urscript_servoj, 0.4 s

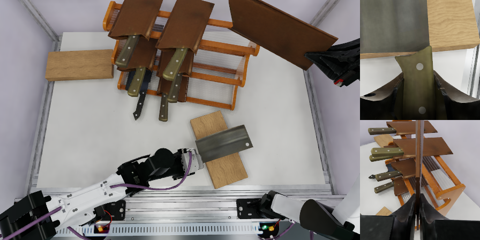R joints -24 84 110 -39 -76 -17, 339 -279 475, 60 80 -5, 80 -60 7, 5. L joints -61 78 35 14 12 10, 157 -41 97, 22 -85 -47, -97 -23 -5, 32. Camera 56 15 885, 31 -2 -95, -1 -100 1
servoj([-0.4219, 1.4589, 1.9237, -0.6859, -1.3331, -0.2971]) # right
rq_move(241) # right
servoj([-1.0708, 1.3616, 0.6067, 0.2480, 0.2116, 0.1776]) # left
rq_move(169) # left

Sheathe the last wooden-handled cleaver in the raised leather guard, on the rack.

servoj([-0.3891, 1.4615, 1.9300, -0.6895, -1.3325, -0.2965]) # right
rq_move(255) # right
servoj([-0.9820, 1.1079, 0.6741, 0.0789, 0.2591, 0.3081]) # left
rq_move(255) # left
